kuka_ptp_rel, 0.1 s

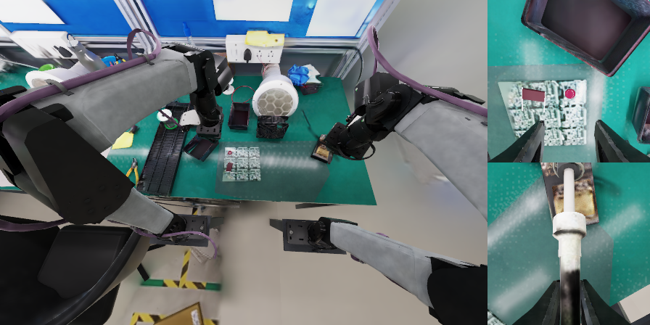R joints -5 81 62 -61 6 30, 266 -280 146, 16 -11 -98, -59 -81 0, 14. L joints -22 104 87 -75 -3 -112, 306 123 147, -2 6 -100, 100 -1 -2, 37. Camera 52 0 563, 35 3 -94, 4 -100 -2

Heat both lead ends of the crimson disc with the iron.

R: PTP_REL {A1 -0.56, A2 1.19, A3 0.26, A4 0.96, A5 -0.10, A6 -0.61}
R: GRIP(0.0)
L: GRIP(37.9)
